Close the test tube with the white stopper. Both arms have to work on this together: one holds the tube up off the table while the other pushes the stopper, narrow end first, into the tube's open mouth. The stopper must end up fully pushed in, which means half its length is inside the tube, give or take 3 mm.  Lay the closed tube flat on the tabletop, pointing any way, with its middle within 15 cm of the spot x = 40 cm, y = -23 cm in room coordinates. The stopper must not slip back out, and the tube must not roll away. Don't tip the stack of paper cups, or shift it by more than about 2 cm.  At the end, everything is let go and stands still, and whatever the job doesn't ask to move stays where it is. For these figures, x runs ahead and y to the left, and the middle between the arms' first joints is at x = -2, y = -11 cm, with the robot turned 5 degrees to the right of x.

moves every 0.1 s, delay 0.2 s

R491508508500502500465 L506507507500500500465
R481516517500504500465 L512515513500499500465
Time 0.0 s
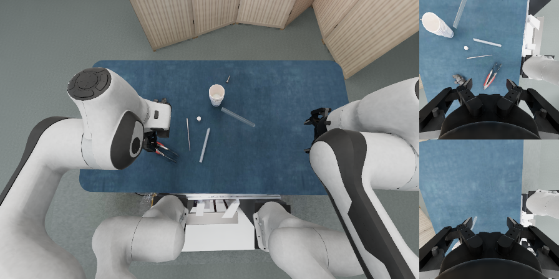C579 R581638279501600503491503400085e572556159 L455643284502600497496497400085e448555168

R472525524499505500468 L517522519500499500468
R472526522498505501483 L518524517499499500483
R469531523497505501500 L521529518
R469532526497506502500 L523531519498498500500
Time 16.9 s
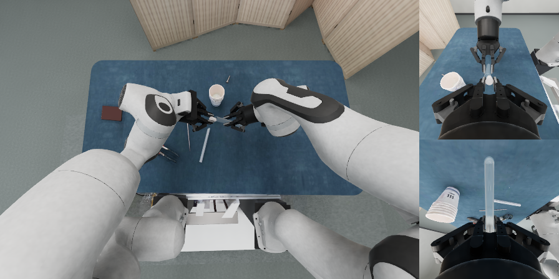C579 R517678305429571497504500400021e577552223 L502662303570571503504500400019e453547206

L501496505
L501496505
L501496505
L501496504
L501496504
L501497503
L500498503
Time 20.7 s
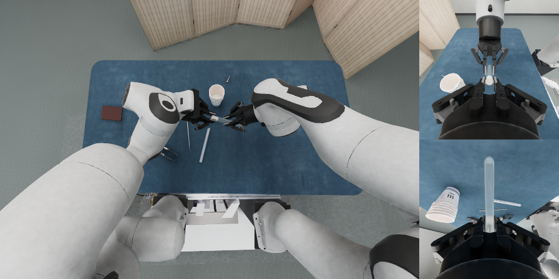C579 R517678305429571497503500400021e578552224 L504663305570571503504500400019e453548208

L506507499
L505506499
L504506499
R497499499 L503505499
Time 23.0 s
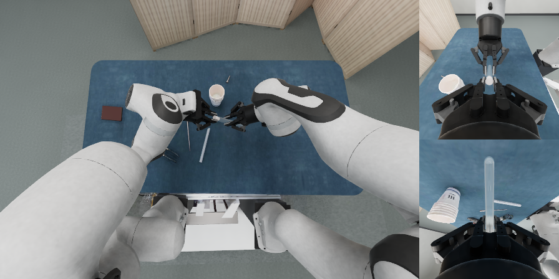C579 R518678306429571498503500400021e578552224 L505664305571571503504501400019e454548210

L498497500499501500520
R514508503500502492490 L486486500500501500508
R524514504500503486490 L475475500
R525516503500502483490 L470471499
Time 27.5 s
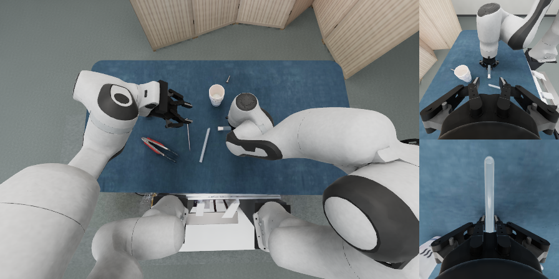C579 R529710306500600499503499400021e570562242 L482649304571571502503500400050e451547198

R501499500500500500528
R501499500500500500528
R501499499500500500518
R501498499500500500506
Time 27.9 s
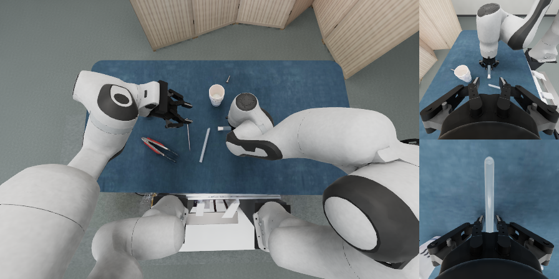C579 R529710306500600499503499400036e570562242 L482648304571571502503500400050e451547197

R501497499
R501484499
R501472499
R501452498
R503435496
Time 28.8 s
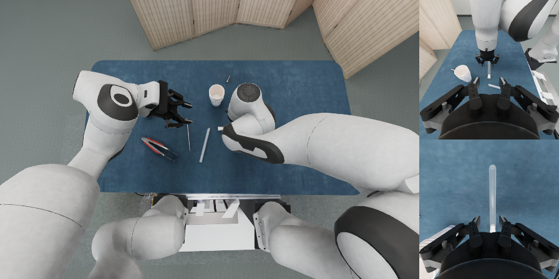C579 R528695309499600500502500400048e570556232 L482648304571571502503500400050e451547197

R506486486
R505499485496499501500
R505504486496499502500
R504502487496499502500
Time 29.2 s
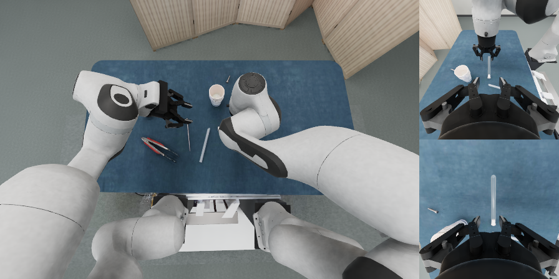C579 R528682309501600503503503400048e568551220 L482648304571571502503500400050e451547197

R503501488496499502500
R502500489497499502500
R502500489497499502500
R502500489497499502500
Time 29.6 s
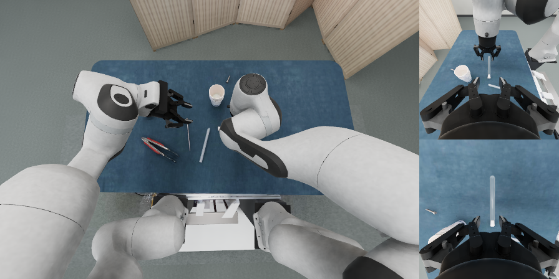C579 R529683309501600502503502400048e568551220 L482648304571571502503500400050e451547197

R502500489497499502500
R502500489497500502500
R502500489497500502500
R502500490497499501500
R502499491
R501499492
R501498492
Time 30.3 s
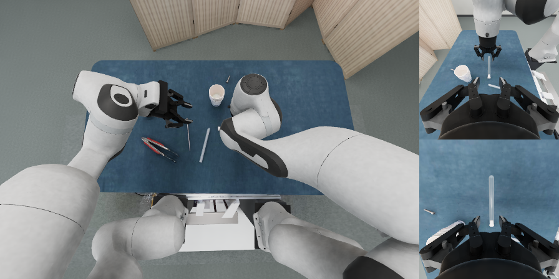C579 R529683308501600501503501400048e568551220 L482648304571571502503500400050e451547197

R501498492
R501498492
R501498492
R501498493
R502498494
R502498496
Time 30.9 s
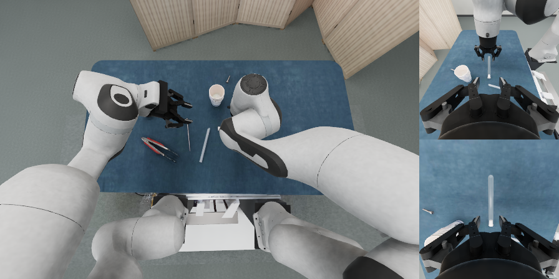C579 R529683307500600500503500400048e568551220 L482648304571571502503500400050e451547197

R502498496
R502498496
R502498496
R502498496
R502497497
R502497497
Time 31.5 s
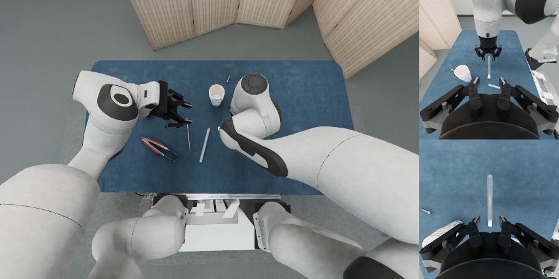C579 R529683307500600499504499400048e568551220 L482648304571571502503500400050e451547197

R502497498
R501498498
R501498498
R501498498
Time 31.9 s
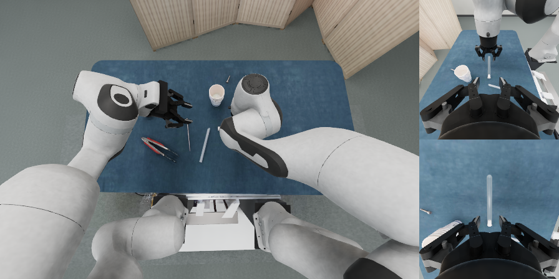C579 R529683306500600499504499400048e568551220 L482648304571571502503500400050e451547197

R501498499
R501498499
R501498499
R501498499
R501498499
R501498499
R501499499
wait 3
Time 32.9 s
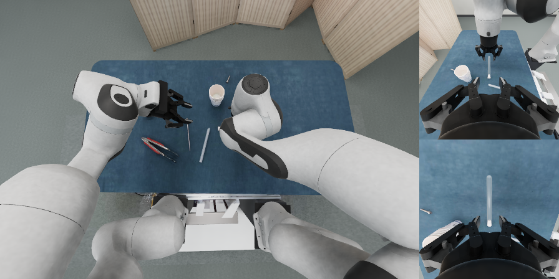C579 R529683306500600499504499400048e568551219 L482648304571571502503500400050e451547197

hold
hold
hold
hold
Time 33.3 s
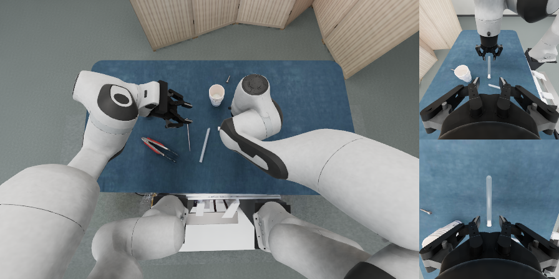C579 R530683306500600499504499400048e568551219 L482648304571571502503500400050e451547197

hold
hold
hold
hold
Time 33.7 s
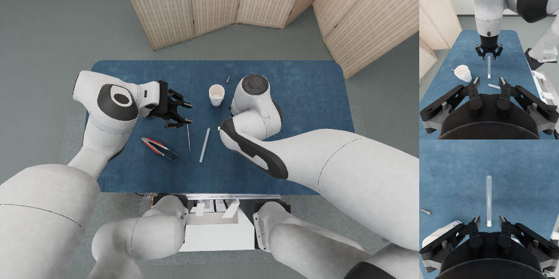C579 R530683306500600499504499400048e568551219 L482648304571571502503500400050e451547197

hold
hold
hold
hold
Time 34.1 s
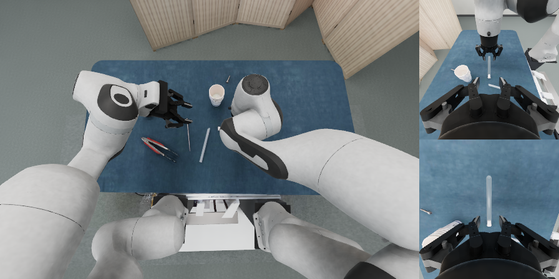C579 R530683306500600499504499400048e568551219 L482648304571571502503500400050e451547197

done
